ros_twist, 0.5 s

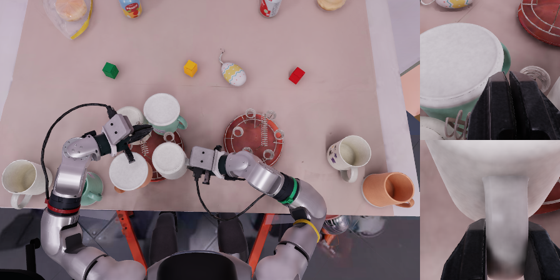R 270 21 95, 14 74 -66, 98 -18 0, 18. L 349 129 171, 44 -80 -41, -88 -48 -2, 3. Camera 137 -5 853, 26 -3 -97, -2 -100 2

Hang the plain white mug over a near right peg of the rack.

right_twist: {linear: {x: 0.000, y: 0.000, z: -0.029}, angular: {x: 0.02, y: 0.03, z: 0.00}}
right_gripper: {position: 0.000}
left_twist: {linear: {x: 0.001, y: 0.000, z: 0.002}, angular: {x: -0.01, y: 0.00, z: 0.00}}
left_gripper: {position: 0.004}
